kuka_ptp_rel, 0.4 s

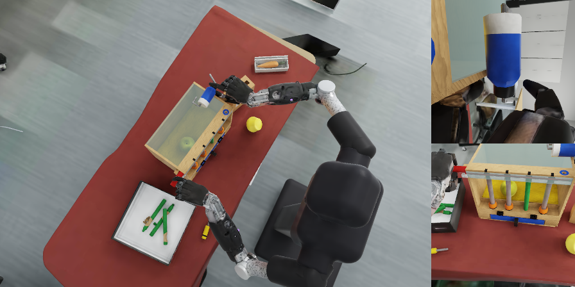R joints -53 -53 45 -83 32 40 -14, 538 -253 249, 96 -1 -27, 27 -6 96, 49, tips 19 3 142, 22 76 147, 4 36 87, -12 31 84, -31 30 83. L joints -42 14 -19 -90 -88 32 -27, 516 122 222, 85 -15 -50, 49 -11 86, 18, tips 14 23 140, 12 65 145, 15 37 84, 30 31 80, 47 27 75. Camera 324 192 1409, 10 -21 -97, -91 -42 0

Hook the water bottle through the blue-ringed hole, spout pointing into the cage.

R: PTP_REL {A1 -0.36, A2 -0.26, A3 0.18, A4 -0.23, A5 0.08, A6 0.01, A7 0.54}
R: GRIP(0.5)
R: SET_thumb({thumb_x -0.3, thumb_y 10.3, thumb_z -0.4})
R: SET_index({index_x -1.6, index_y -10.6, index_z -1.2})
L: PTP_REL {A1 0.15, A2 0.08, A3 -0.11, A4 -0.27, A5 0.11, A6 0.02, A7 -0.03}
L: GRIP(42.4)
L: SET_thumb({thumb_x 0.0, thumb_y -6.4, thumb_z 0.9})
L: SET_index({index_x 0.4, index_y 8.8, index_z 2.0})
